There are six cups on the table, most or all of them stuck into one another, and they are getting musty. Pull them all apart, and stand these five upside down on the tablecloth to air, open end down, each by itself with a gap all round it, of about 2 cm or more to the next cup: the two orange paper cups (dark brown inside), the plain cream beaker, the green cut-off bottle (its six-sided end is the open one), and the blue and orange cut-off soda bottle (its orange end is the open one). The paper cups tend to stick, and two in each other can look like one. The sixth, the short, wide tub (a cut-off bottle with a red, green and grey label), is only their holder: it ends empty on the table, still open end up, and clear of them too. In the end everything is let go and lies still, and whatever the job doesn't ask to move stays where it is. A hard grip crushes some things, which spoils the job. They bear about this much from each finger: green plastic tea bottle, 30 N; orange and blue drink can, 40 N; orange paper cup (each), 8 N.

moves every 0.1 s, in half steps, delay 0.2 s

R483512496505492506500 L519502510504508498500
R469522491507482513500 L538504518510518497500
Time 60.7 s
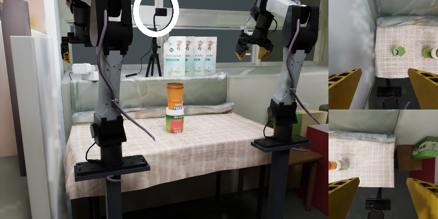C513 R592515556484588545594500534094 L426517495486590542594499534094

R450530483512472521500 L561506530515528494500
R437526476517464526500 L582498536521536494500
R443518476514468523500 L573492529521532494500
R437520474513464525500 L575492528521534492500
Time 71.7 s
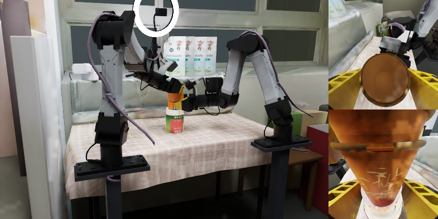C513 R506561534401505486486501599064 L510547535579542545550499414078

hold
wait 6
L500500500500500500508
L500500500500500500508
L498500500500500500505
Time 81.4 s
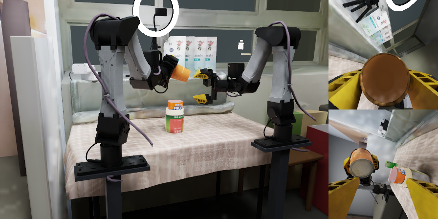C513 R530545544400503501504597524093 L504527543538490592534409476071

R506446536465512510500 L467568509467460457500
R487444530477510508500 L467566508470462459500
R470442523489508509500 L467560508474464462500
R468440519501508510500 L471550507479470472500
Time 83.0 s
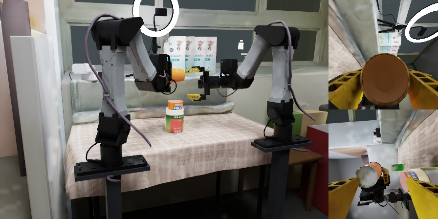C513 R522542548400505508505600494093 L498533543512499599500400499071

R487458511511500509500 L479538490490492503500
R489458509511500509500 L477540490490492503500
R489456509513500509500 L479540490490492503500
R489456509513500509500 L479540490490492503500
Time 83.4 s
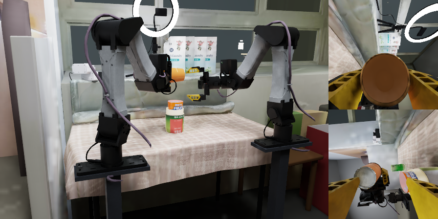C513 R522543548401506508505600493093 L498533543512499599500400499071

R489456509513500509500 L479540490490492505500
R489456509513500509500 L477540490490492505500
R489456509513500509500 L479540490490492505500
R489456509513500509500 L479540490490492505500
R491464507511500507500 L479540490490492505500
R494476503507500505500 L479540490490492505500
R498486500 L477540490490492505500
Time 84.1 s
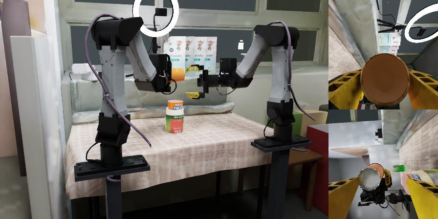C513 R521539549400503508503600496093 L498533543512499599500400499071

R500488500 L481530494492492503500
R500490500 L486516497496494502500
R500492500 L488512499498494500500
R500492500 L488514499
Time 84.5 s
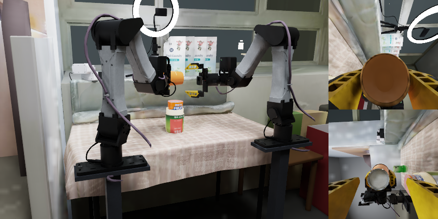C513 R520538549400502508502600497093 L497536542510501599501400501071

R500492500 L488514499
R500492500 L490514499
R500492500 L490514499
R500492500 L490514499
R500492500 L490514499
R500492500 L490514499
R500492500 L492512499
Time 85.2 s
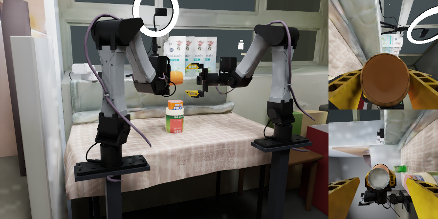C513 R520538549400502508502600497093 L496536542509501600501400501071

R500492500 L494510501
R500494500 L496506502
R500494500 L498506502
R500494500 L498506502
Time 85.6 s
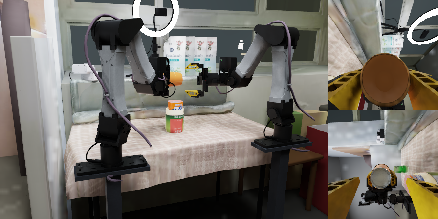C513 R520538549400502508501600497093 L496537541508502600501400502071

R487494493 L498506502
R473492489 L498506502
R464490484 L498506502
R465494488 L500506502
R469500493498504500500 L500506500
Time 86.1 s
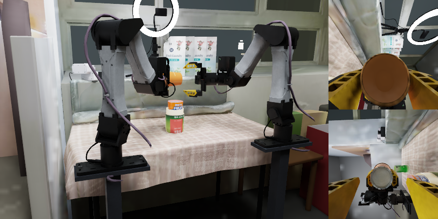C513 R518537548400501507501600499093 L495537541508502600501400502071

R476504497 L500506500
R484508502496504498500 L502506500
R486510503 L500506500
R486512503 L500506500
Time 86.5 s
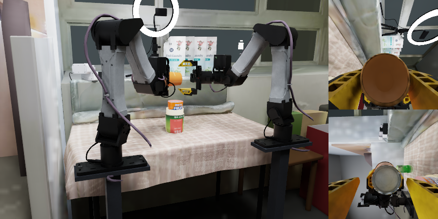C513 R512534545400499507499600500093 L495537541508502600501400502071

R482514500 L502506500
R482516500 L502506500
R482516500494502499500 L502506500
R488516501 L500506500
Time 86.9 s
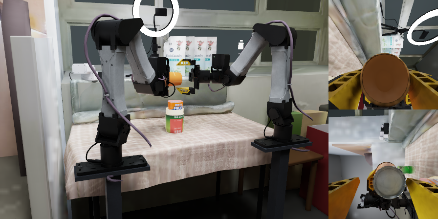C513 R510533544400499508499600500093 L495537541508502600501400502071

R492518505496502496500 L502506500
R497516506496502496476 L502506500
R496516504498500496476 L502506500
R498516504498500496488 L502506502
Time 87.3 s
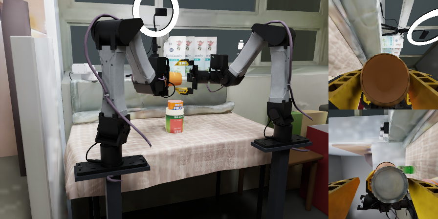C513 R509533544400498508498600499087 L495537541508502600501400502071

R498512502 L502510502
R498512502 L502510502
R498512502 L502510502
R498512502498500498489 L502510502
R498512502498500498489 L502510502
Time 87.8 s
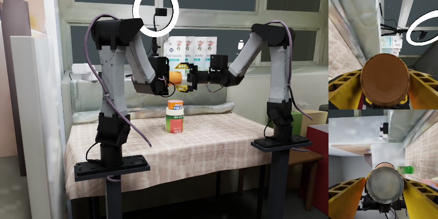C513 R509534544400499508499600499070 L495536541507500600500400500071

R498508502498500498494 L502510502
L504510500
L504510500
L502510500
